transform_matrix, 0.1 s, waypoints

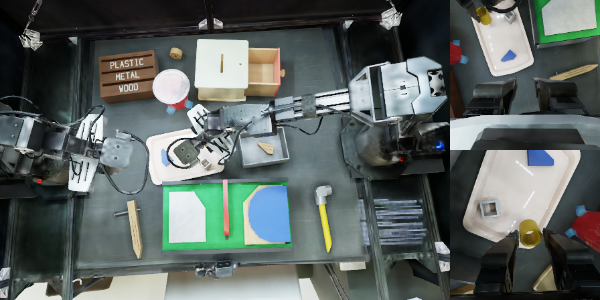R 42 38 66, 8 33 -94, 78 57 27, 34. L -42 221 215, -5 -30 -95, -99 17 0, 22. Camera -168 -18 852, 21 -1 -98, -6 -100 -1
right matrix: -0.625 0.776 0.082 0.042 0.752 0.571 0.328 0.038 0.208 0.267 -0.941 0.066; gripper: 0.034
left matrix: -0.165 -0.985 -0.047 -0.042 -0.940 0.171 -0.295 0.221 0.299 -0.004 -0.954 0.215; gripper: 0.022

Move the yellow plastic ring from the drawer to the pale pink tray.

right matrix: -0.629 0.773 0.083 0.041 0.750 0.575 0.325 0.040 0.204 0.266 -0.942 0.056; gripper: 0.000
left matrix: -0.165 -0.985 -0.046 -0.041 -0.941 0.172 -0.292 0.221 0.296 -0.005 -0.955 0.214
